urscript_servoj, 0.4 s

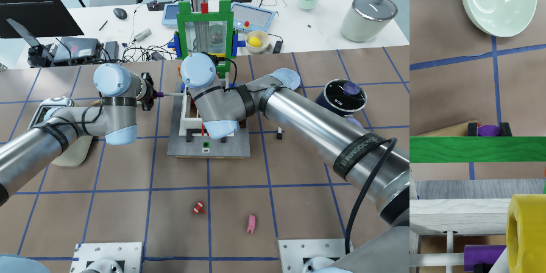R joints 114 -68 93 -140 -103 25, 622 -11 203, 45 -3 -89, -6 -100 1, 18. L joints -94 -105 -109 -25 91 -89, 646 201 192, 51 -2 -86, 86 -5 51, 19. Camera 182 -28 795, 41 4 -91, -2 -100 -6
servoj([1.9949, -1.1834, 1.6177, -2.4356, -1.8000, 0.4343]) # right
rq_move(204) # right
servoj([-1.6416, -1.8294, -1.8976, -0.4431, 1.5941, -1.5607]) # left
rq_move(198) # left

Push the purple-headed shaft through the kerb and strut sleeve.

servoj([1.9941, -1.1834, 1.6177, -2.4351, -1.8002, 0.4343]) # right
rq_move(255) # right
servoj([-1.6511, -1.8357, -1.8916, -0.4444, 1.5978, -1.5696]) # left
rq_move(255) # left
